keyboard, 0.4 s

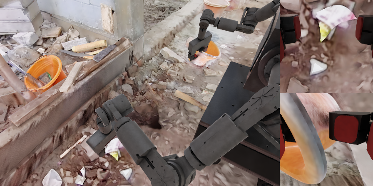R 511 965 1432, 17 88 45, -85 36 -38, 1. L -141 928 549, -6 94 34, 72 -20 67, 106. Camera 1058, 1 70 71, 100 -2 0

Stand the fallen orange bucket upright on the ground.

R> f3 x1
